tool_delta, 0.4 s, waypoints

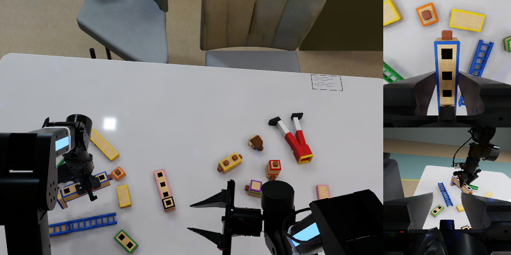R 11 779 229, -97 18 13, 11 -11 99, 46. L -272 935 367, -3 100 -7, 43 -5 -90, 31. Camera 1023, 1 86 50, 100 -1 0

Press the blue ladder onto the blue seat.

R499499492501501500501 L489487530505488490469
